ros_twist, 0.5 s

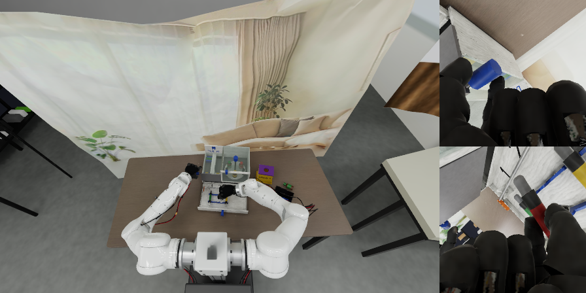R 422 -29 88, 2 18 -98, -22 -96 -18, 12, tips -17 -143 193, 1 -154 177, -18 -126 102, 0 -129 94, 5 -127 81. L 555 155 154, 15 -27 -95, 98 -7 18, 33, tips -25 139 192, -12 172 189, -16 121 101, -5 122 92, 9 124 83. Camera -127 -53 1317, 62 3 -78, 1 -100 -3

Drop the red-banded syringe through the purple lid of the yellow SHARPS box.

right_twist: {linear: {x: 0.011, y: -0.211, z: 0.115}, angular: {x: 0.69, y: 0.38, z: -0.74}}
right_gripper: {position: 0.000}
right_thumb: {thumb_x: 0.000, thumb_y: 0.000, thumb_z: 0.000}
right_index: {index_x: 0.000, index_y: 0.000, index_z: 0.000}
right_middle: {middle_x: 0.000, middle_y: 0.000, middle_z: 0.000}
right_ring: {ring_x: 0.000, ring_y: 0.000, ring_z: 0.000}
right_little: {little_x: 0.000, little_y: 0.000, little_z: 0.000}
left_twist: {linear: {x: 0.000, y: 0.000, z: 0.000}, angular: {x: 0.00, y: 0.00, z: 0.00}}
left_gripper: {position: 0.036}
left_thumb: {thumb_x: 0.000, thumb_y: 0.000, thumb_z: 0.000}
left_index: {index_x: 0.000, index_y: 0.000, index_z: 0.000}
left_middle: {middle_x: 0.000, middle_y: 0.000, middle_z: 0.000}
left_ring: {ring_x: 0.000, ring_y: 0.000, ring_z: 0.000}
left_little: {little_x: 0.000, little_y: 0.000, little_z: 0.000}
